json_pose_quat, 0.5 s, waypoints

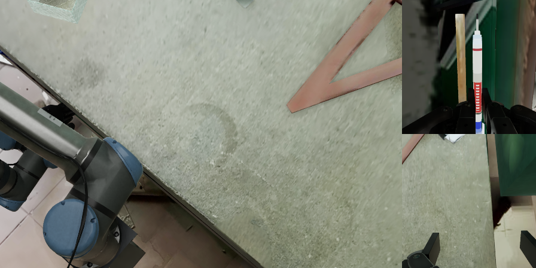R 371 -320 410, 47 -2 -88, -1 -100 2, 88. L 260 618 -239, 71 0 -71, -71 0 -71, 10. Camera 85 -34 1262, 22 19 -96, 64 -77 0
{"right": {"position": [0.371, -0.320, 0.410], "rotation": [0.012, 0.970, 0.000, 0.244], "gripper": 0.088}, "left": {"position": [0.260, 0.618, -0.239], "rotation": [0.271, -0.653, 0.655, -0.269], "gripper": 0.010}}

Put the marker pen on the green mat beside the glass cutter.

{"left": {"position": [0.256, 0.617, -0.235], "rotation": [0.270, -0.653, 0.654, -0.270], "gripper": 0.023}}
